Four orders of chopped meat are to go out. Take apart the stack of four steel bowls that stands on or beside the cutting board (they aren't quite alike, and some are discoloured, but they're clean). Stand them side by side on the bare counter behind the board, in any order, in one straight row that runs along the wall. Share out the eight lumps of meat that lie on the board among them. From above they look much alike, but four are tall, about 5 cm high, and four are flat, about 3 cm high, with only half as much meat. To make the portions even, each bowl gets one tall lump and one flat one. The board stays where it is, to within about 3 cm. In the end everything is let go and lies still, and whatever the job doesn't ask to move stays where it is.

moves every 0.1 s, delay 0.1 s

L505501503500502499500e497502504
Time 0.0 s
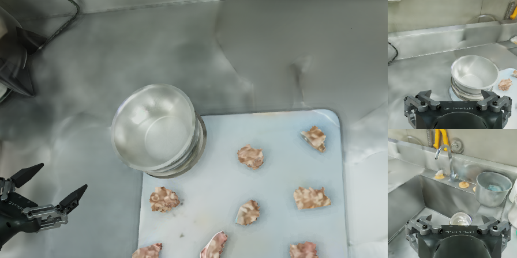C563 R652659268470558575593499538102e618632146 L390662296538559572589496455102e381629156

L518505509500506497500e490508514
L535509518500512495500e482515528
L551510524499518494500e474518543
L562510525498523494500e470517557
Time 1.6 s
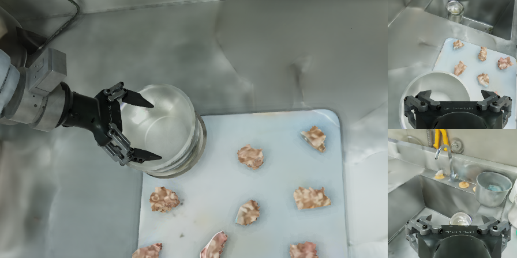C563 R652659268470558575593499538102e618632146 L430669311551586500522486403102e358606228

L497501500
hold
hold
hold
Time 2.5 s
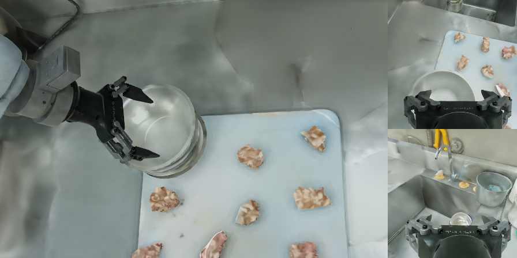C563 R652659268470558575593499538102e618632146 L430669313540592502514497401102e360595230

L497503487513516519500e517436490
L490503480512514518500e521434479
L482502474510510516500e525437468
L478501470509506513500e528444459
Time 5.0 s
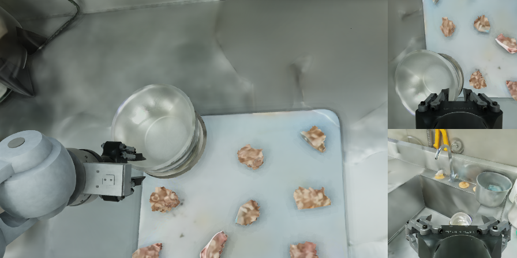C563 R652659268470558575593499538102e618632146 L418679299504596528487529405029e376553216

L501509505500501500471
L500503503500501500471e504496507
L499499503500500500482e505494503
L499499502
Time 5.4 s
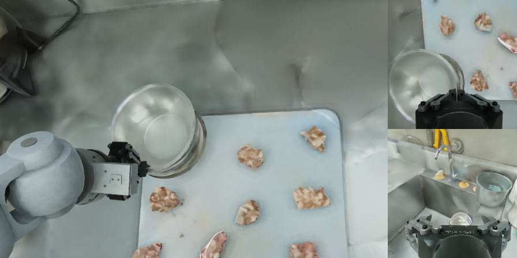C563 R652659268470558575593499538102e618632146 L419683300504596528486528405003e375555220

L500498503
L500498503
L500485502
L500472501
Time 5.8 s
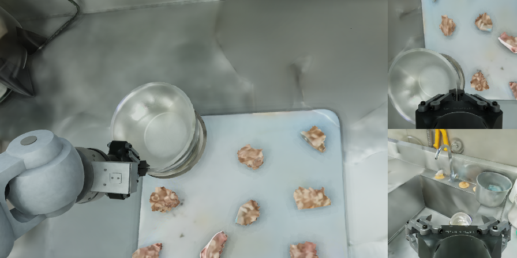C563 R652659268470558575593499538102e618632146 L419682300504596528487528405003e376554219

L499468503
L499472503
L500484502
L500494502
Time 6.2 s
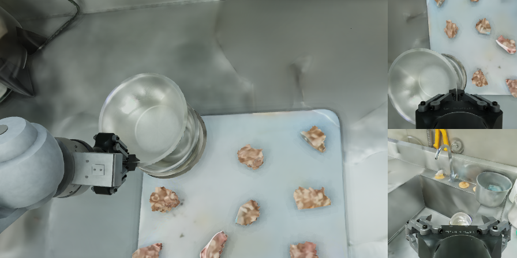C563 R652659268470558575593499538102e618632146 L419671301504596528487528405003e379550213

hold
hold
L487500515
L474501531
L461501547
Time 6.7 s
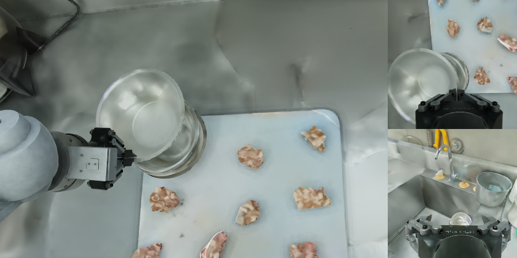C563 R652659268470558575593499538102e618632146 L414671306505596528486528405003e379551216

L456500553500499500498
L453500557499499501498
L452500558
L452499558500498501498
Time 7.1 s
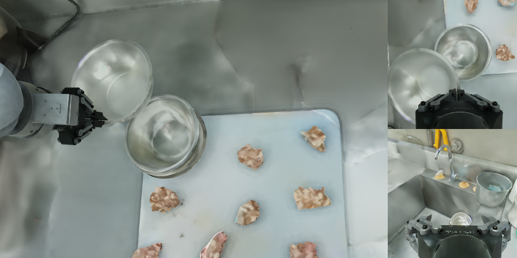C563 R652659268470558575593499538102e618632146 L400672324504597526485526405003e377555228

L451499556
L452507556500499500498
L453516554499499500498
L462536541
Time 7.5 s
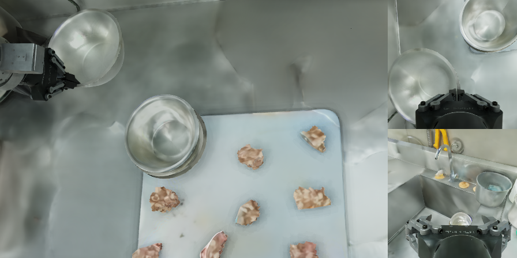C563 R652659268470558575593499538102e618632146 L382675345505597524485525404003e377562245

L471551531500498501498
L486555515
L493550505
L499533503
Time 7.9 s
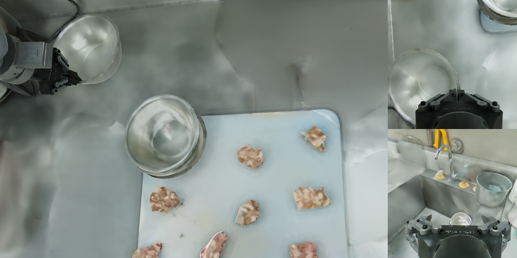C563 R652659268470558575593499538102e618632146 L373695355503597523486524404003e380573260

L499522501
L500509503500500500524
L501503502500500500524
L501501500500500500519
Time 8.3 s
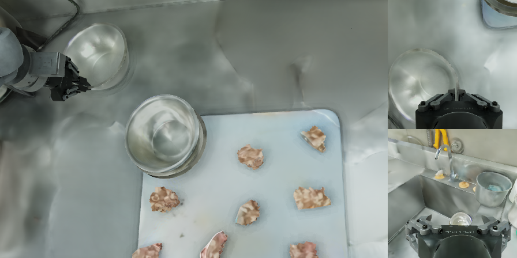C563 R652659268470558575593499538102e618632146 L373703356503597523486524404013e380577264

L500501500500500500506
L501501500
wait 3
L501483494
L502466488
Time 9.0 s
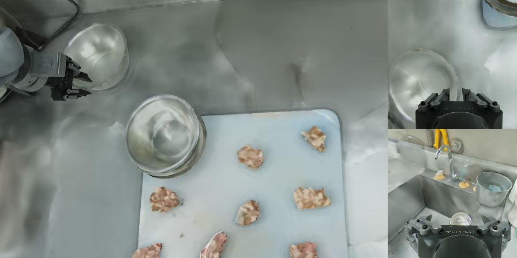C563 R652659268470558575593499538102e618632146 L373702356503597523486524404025e380576262

L514462474
L527468459500501500500
L540481449500503499500
L545490447500503498500
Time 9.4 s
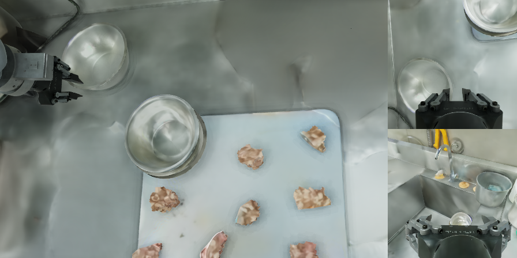C563 R652659268470558575593499538102e618632146 L378687346502597525486525404025e376567248

L547497444499503498500
L547497446
L546497447500503500500
L546497447501503499500
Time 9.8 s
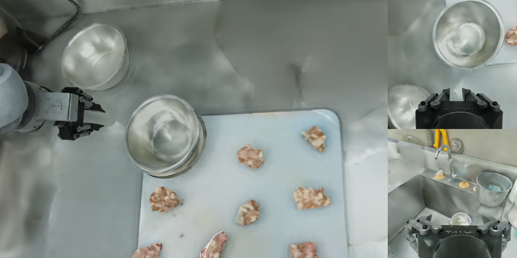C563 R652659268470558575593499538102e618632146 L395683325504596526484526405025e374560232

L546498445
L545497446499502499500
L537498456
L528499466
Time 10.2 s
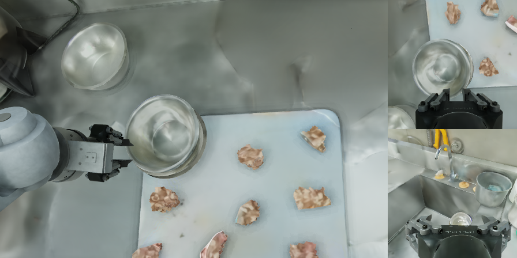C563 R652659268470558575593499538102e618632146 L412682306505596527483527405025e376554221

L514500482
L505501493
hold
hold
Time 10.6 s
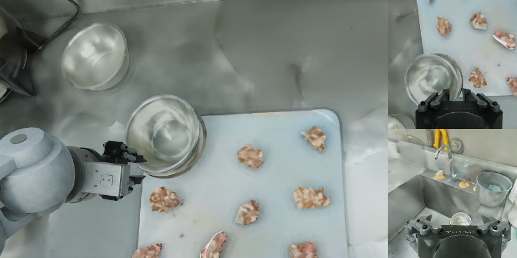C563 R652659268470558575593499538102e618632146 L417681299505596526482527405025e377553219

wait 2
L500514505
L500529510
L502529509
L501522508
L501511506501501500474
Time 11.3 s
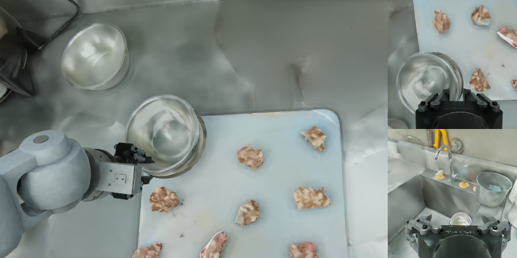C563 R652659268470558575593499538102e618632146 L418691302505596526482526405025e374558226

L500504502501500500474
L500500501500500500484
hold
hold
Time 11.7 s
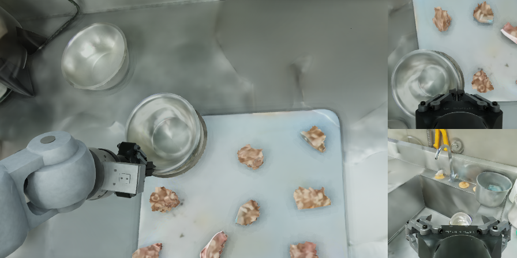C563 R652659268470558575593499538102e618632146 L417693303505596527482527405003e373560228

hold
L501483501
L501466501
L499462503
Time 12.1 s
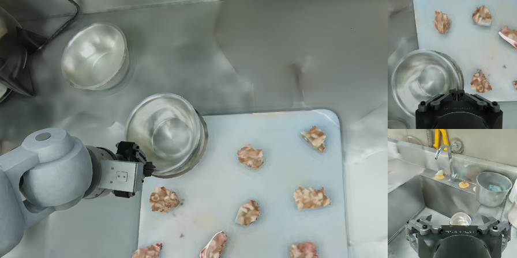C563 R652659268470558575593499538102e618632146 L418689303506597526482526405003e374558226

L500467501
L500481500
L500493501
hold
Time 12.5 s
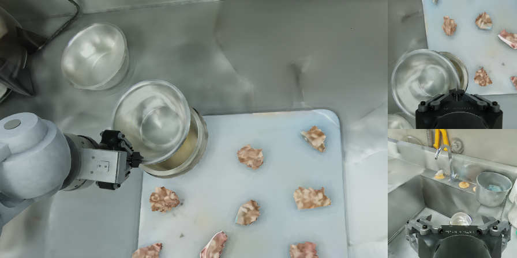C563 R652659268470558575593499538102e618632146 L418678303505596526482527405003e377553220

hold
L499500520
L498501541
L495499563499499501498
L493498571498499501498
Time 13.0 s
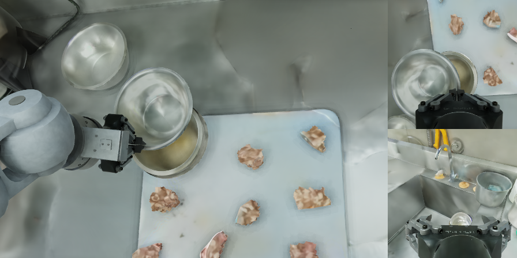C563 R652659268470558575593499538102e618632146 L418679313505597525481525405003e377555229

L494501576498499501498
L492505575497499501498
L493524565497499501498
L492541556498499502498
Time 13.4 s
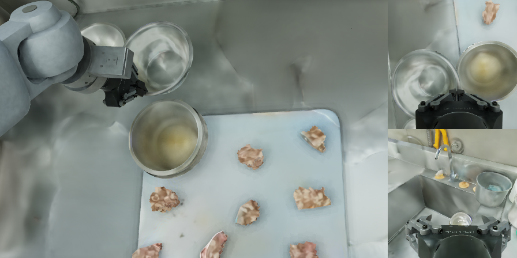C563 R652659268470558575593499538102e618632146 L417682340505598519480520404003e385559254

L494550531
L496550516
L498537504
L500524501
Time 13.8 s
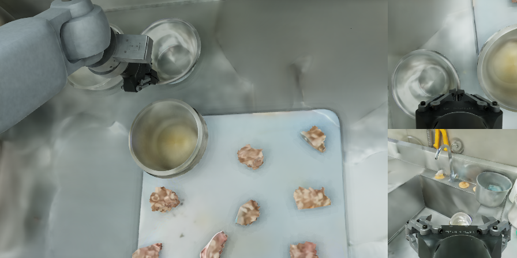C563 R652659268470558575593499538102e618632146 L415701351503598517481518403003e392568270

L501509504500500500524
L500503503500500500524
L500500502500500500519
L500500501500500500505
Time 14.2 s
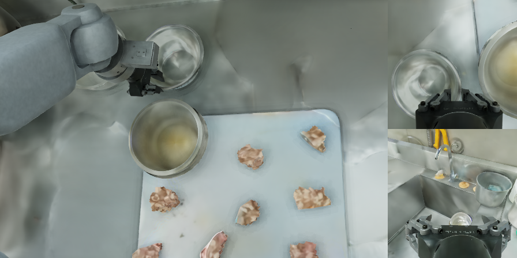C563 R652659268470558575593499538102e618632146 L416706352503598517481518403023e392571273

hold
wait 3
L499480494
L499461487
L499458467503501499500
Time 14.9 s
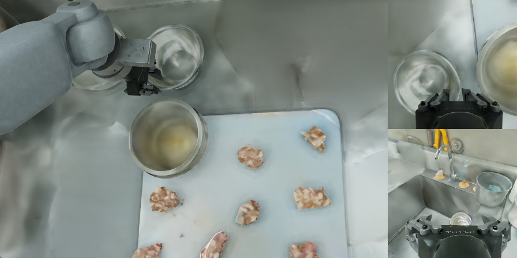C563 R652659268470558575593499538102e618632146 L415700351504598517481518403025e391569269

L499467445505503499500
L504484427504504498500
L509493423505505497500
L508499421504505497505
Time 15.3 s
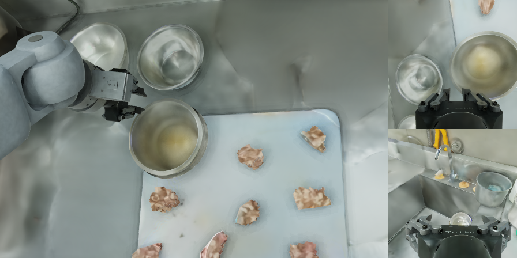C563 R652659268470558575593499538102e618632146 L414687331505597526478526406025e379560245

L509500422504504497505
L508500437503503498500
L507501448
L504501473
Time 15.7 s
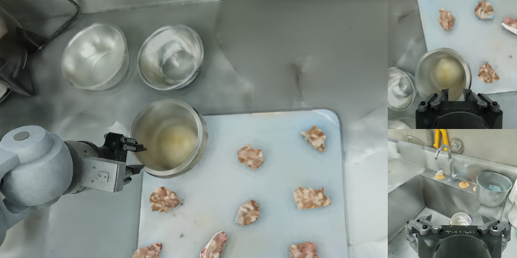C563 R652659268470558575593499538102e618632146 L415686305509595531474532409029e374556221

L502502489
L501501498
hold
hold
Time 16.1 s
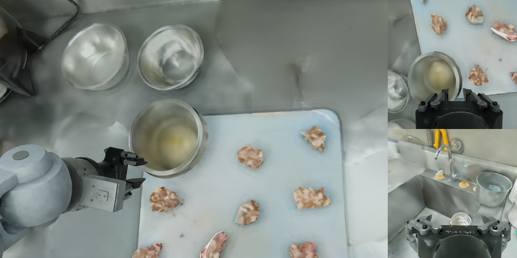C563 R652659268470558575593499538102e618632146 L415686300509595530474532409029e375555218

L502514504
L503528510
L504528510499500500500
L502521509
L500511506499500500470
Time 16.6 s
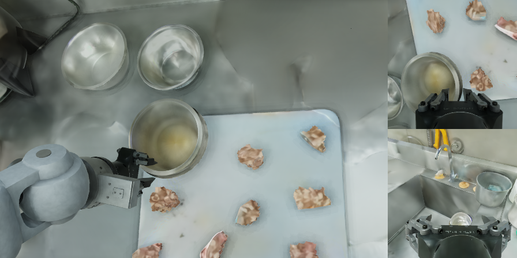C563 R652659268470558575593499538102e618632146 L417696303509595530474531409029e372561225

L500504503499500500470
L499500503500500500481
hold
hold
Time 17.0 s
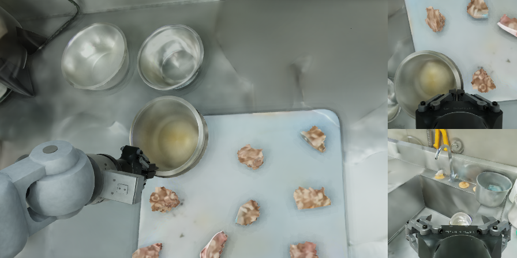C563 R652659268470558575593499538102e618632146 L417698304509595529473530408003e371563228

hold
L500488500
L500475500
L500472501
L501476500
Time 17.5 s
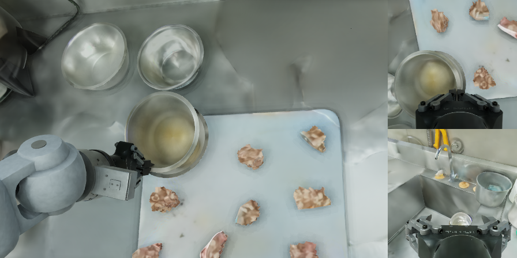C563 R652659268470558575593499538102e618632146 L417691304509595529474530408003e372560225

L501487498
L500496499
L501500498
hold
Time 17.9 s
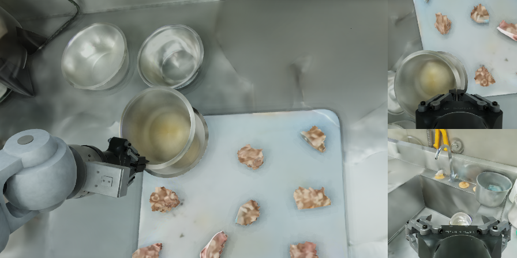C563 R652659268470558575593499538102e618632146 L417687304509595529474530408003e374557222

hold
L514500512
L527500525
L539499540500500500498
L542499547
